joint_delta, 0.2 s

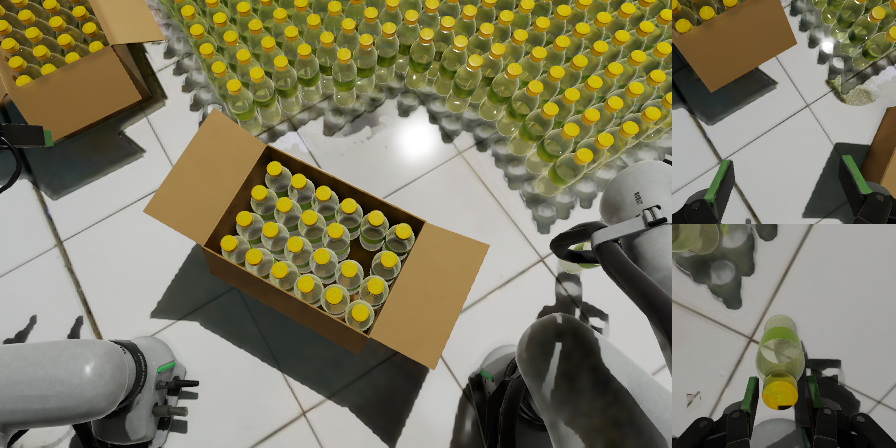R joints -42 -43 15 -172 13 130 -10, 244 -524 166, -1 0 -100, -46 -89 0, 45. L joints 6 -62 7 -161 1 125 10, 343 445 370, 44 -2 -90, 3 -100 4, 90. Camera 57 -47 925, 28 3 -96, 2 -100 -3

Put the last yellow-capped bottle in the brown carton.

R502498500498504502499460
